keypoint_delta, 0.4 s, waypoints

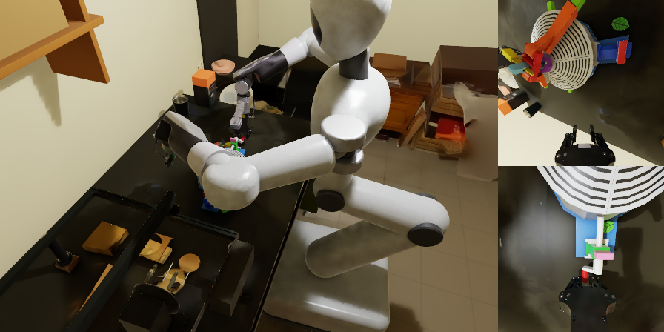R -32 942 1153, -4 98 -21, -97 1 24, 15. L -285 814 885, -20 85 49, -35 41 -84, 32. Camera 976, 0 69 72, 100 0 0

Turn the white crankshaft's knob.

R474516507495501503503501501 L500500500501498503498501496
